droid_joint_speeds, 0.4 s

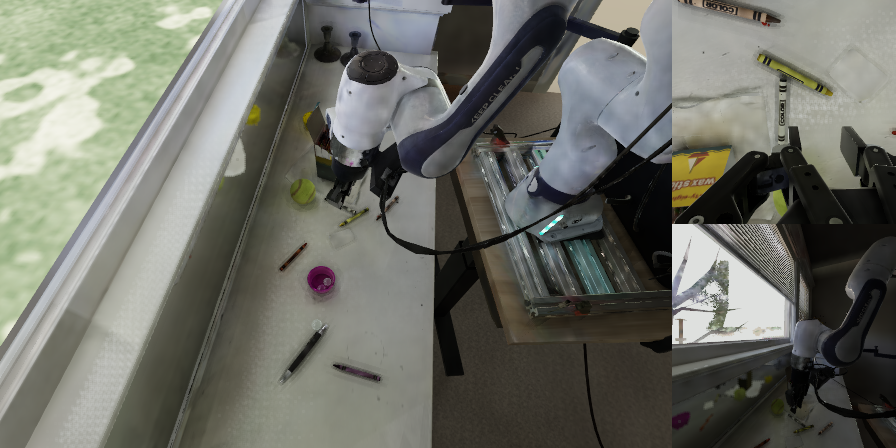R joints 20 4 -20 -147 -8 158 39, 478 -7 87, 11 -8 -99, 51 86 -1, 38. Camera 517 452 721, -3 -52 -85, -100 6 0

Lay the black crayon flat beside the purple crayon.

[-0.07, 0.07, 0.00, 0.02, 0.08, 0.03, -0.10, 0.57]
